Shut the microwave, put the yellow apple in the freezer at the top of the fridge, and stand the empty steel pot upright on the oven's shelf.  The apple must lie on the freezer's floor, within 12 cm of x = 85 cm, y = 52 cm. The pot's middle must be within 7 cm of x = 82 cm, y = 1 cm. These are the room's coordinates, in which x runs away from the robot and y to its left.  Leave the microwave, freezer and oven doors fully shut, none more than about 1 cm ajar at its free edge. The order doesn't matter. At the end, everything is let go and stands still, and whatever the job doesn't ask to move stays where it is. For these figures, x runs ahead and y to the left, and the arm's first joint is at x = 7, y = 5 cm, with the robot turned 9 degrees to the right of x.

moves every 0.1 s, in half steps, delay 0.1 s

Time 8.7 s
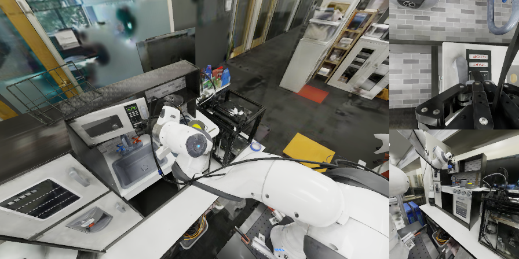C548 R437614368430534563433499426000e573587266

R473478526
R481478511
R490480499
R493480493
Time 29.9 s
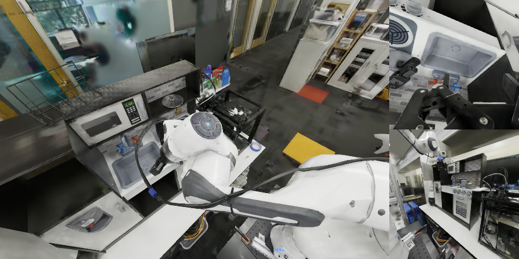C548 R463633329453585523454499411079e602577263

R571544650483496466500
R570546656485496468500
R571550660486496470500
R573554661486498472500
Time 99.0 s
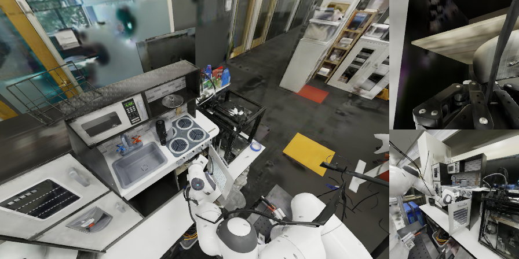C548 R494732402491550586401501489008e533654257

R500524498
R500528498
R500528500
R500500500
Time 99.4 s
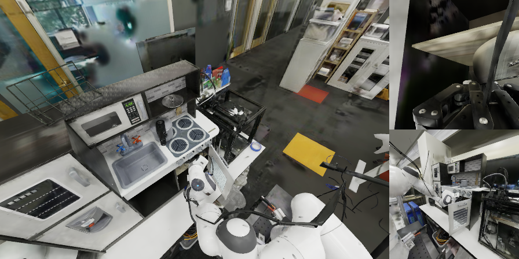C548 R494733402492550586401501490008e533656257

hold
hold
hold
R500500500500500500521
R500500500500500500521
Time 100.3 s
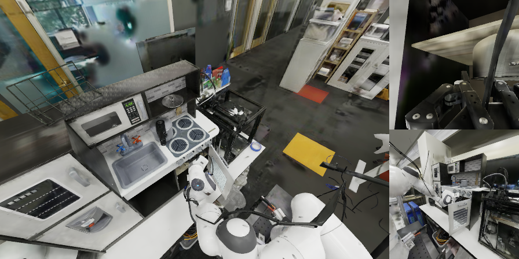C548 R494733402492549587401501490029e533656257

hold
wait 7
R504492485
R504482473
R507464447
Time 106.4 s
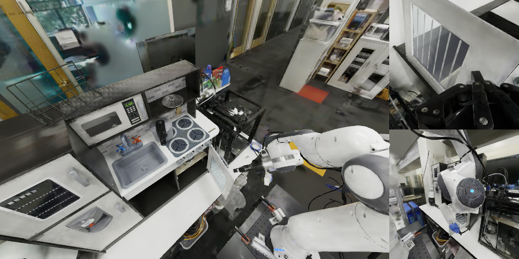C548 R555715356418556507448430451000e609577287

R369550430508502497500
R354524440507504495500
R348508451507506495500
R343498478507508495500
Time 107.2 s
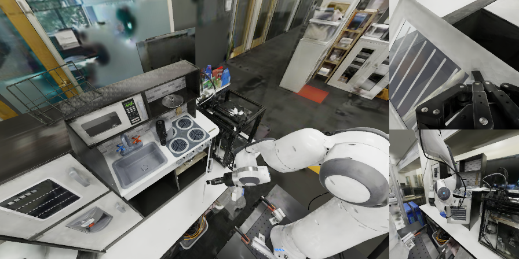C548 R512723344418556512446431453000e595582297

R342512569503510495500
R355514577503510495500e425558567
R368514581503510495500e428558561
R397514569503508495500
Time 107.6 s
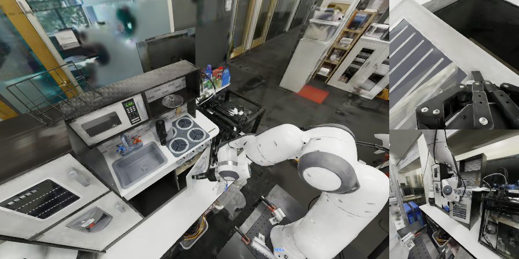C548 R491723353418556516444431455000e587588306

R419510556501508496500
R448506534501506496500
R470502518501506496500
R482496504
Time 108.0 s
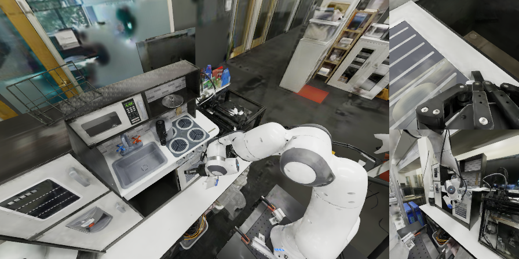C548 R480725361419556518443431455000e580594312

R488492498
R489490495
R489488495
R491488495
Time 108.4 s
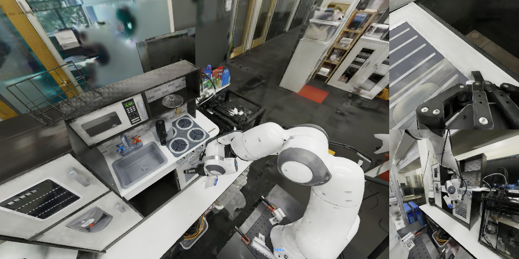C548 R479725362420557518441432456000e579595313

R495490497
R500492500
R504494501
R504494501
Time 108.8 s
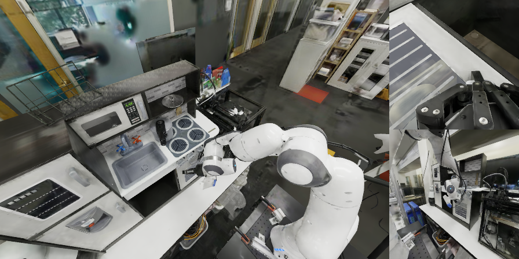C548 R478725361420558519441432456000e579595312

R504496499
R504496497
R503498495
R503500495
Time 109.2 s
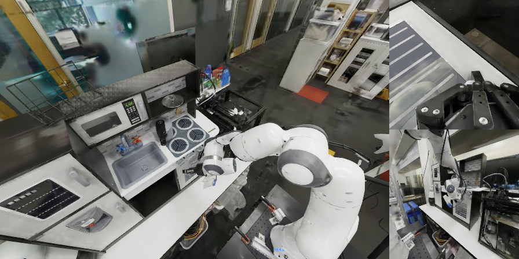C548 R478724362421557520441433456000e579595312

R503500495
R503500495
R501500496
hold
hold
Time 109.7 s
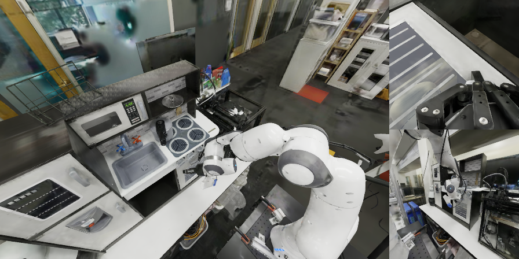C548 R478724362421558520440433456000e579594312

R497500505
R491500509
R490500512
R486500516
R483500521
R483502521
R483504523
R481508525
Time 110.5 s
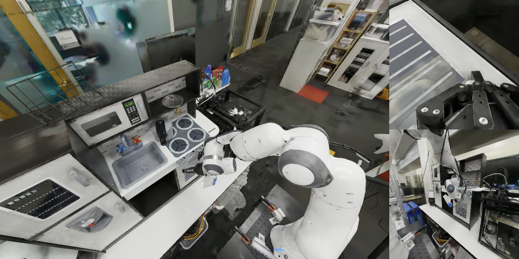C548 R477723363420557520441433455000e579594312

R483510523
R481514525
R479516525
R479518523
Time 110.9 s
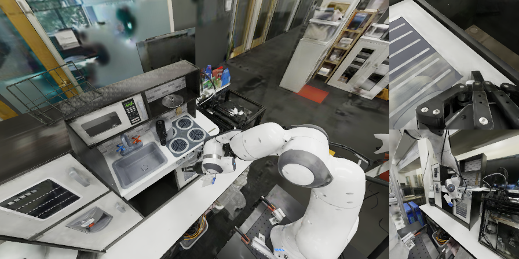C548 R476722364420556521441433455000e579594312

R479520525
R476518530
R500500500500500500500
R500500500
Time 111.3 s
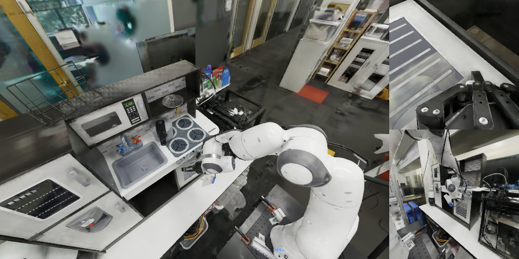C548 R476722364420557520441434454000e579595312

hold
hold
R524498485500500500540
R548496469500500500540
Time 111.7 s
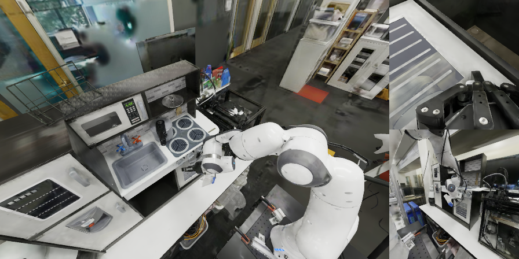C548 R476722364421557521441434455000e579595312

R582482452500500500540
R609464442500500502540
R614442448503500504540
R610426452503500506540
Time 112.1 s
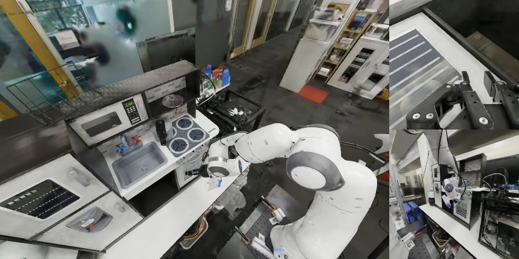C548 R487722358422559520439435455033e583590307

R585426460501500506540
R563434463499498506540
R536454471497496505534
R515472478497496505526
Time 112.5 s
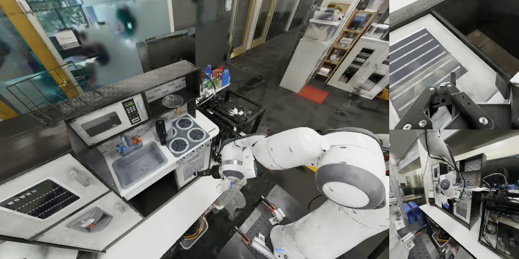C548 R500714354422558523439436454066e592582295

R502486486495496505517
R495494491494496503509
R493498495494496503500
R492498497494496503500
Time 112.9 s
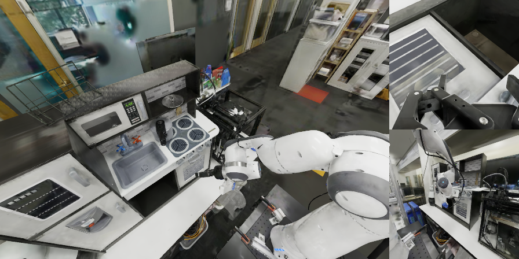C548 R502711352422558523439435454088e594580291

R494498499
R496500499
hold
hold
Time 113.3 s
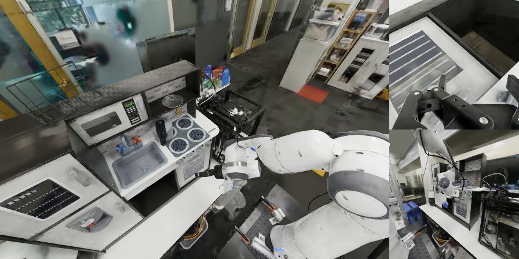C548 R502711352421557521441434454088e595580291

hold
hold
hold
hold
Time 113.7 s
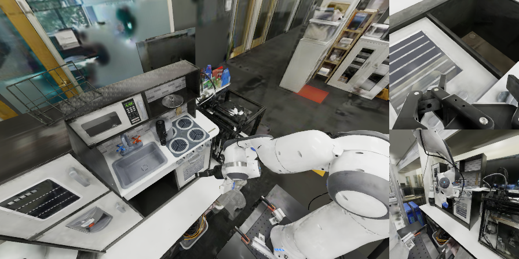C548 R501711351420557520441434454088e595580291

hold
hold
hold
hold
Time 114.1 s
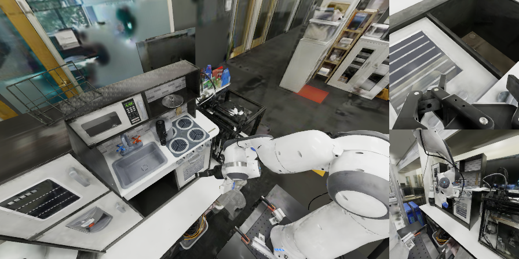C548 R501711351420557520441434454088e595580291

hold
hold
hold
hold
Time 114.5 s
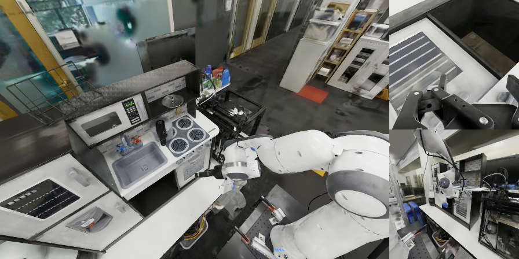C548 R502711351421557520441434455088e594580291

hold
hold
hold
hold
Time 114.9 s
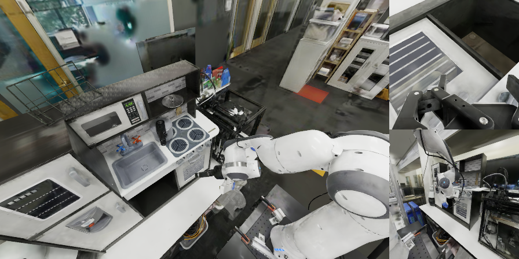C548 R502711351421557520441434455088e594580291

done
